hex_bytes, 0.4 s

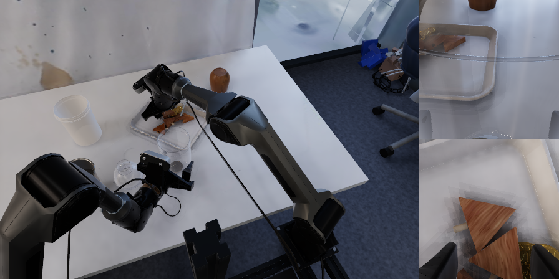R -151 683 626, -8 93 35, 74 -18 65, 49. L -94 665 411, 36 34 87, 92 0 -39, 82. Camera 718, 0 81 59, 100 0 0

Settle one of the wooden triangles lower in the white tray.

8007F481B800800800829800800800800800800471
